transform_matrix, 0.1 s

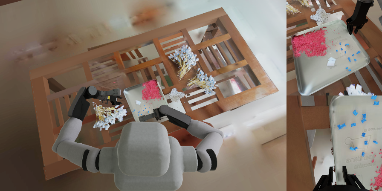R 297 -70 40, 14 10 -99, 95 28 16, 21. L 385 189 129, 5 -61 -79, -100 0 -6, 32. Camera 30 14 1274, 32 1 -95, 0 -100 -1
right matrix: -0.287 0.948 0.138 0.297 0.956 0.276 0.095 -0.070 0.052 0.159 -0.986 0.040; gripper: 0.021
left matrix: -0.031 -0.998 0.046 0.385 -0.793 -0.004 -0.610 0.189 0.609 -0.056 -0.791 0.129; gripper: 0.032

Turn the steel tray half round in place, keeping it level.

right matrix: -0.336 0.930 0.149 0.296 0.942 0.326 0.086 -0.068 0.031 0.169 -0.985 0.037; gripper: 0.020
left matrix: -0.068 -0.997 0.027 0.384 -0.794 0.037 -0.606 0.183 0.604 -0.063 -0.795 0.129; gripper: 0.031
